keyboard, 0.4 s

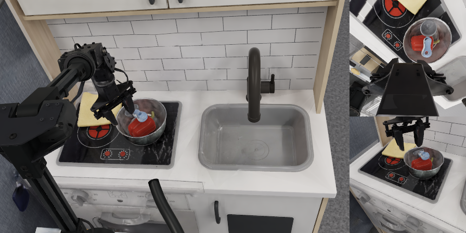R -204 607 526, 6 100 -5, 75 -1 66, 37. Camera 794, -11 76 63, 99 15 0

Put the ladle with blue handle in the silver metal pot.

> a3 r2 s4 i1 z2
